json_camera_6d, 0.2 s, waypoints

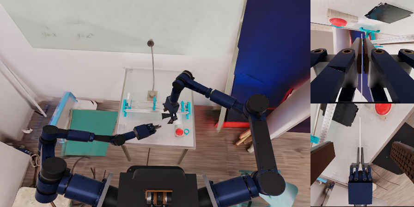R 86 82 1236, -10 53 84, 46 77 -43, 74. L 25 162 1327, 82 -19 54, -46 -78 43, 2. Camera 1334, 1 -50 -87
{"right": {"position": [0.086, 0.082, 1.236], "rotation": [0.882, -0.348, 0.319, 0.462, 0.773, -0.435], "gripper": 0.074}, "left": {"position": [0.025, 0.162, 1.327], "rotation": [-0.336, 0.599, 0.726, -0.458, -0.778, 0.430], "gripper": 0.002}}

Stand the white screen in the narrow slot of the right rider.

{"right": {"position": [0.084, 0.085, 1.245], "rotation": [0.881, -0.349, 0.319, 0.463, 0.772, -0.435], "gripper": 0.075}, "left": {"position": [0.024, 0.162, 1.327], "rotation": [-0.335, 0.602, 0.725, -0.459, -0.776, 0.433], "gripper": 0.000}}
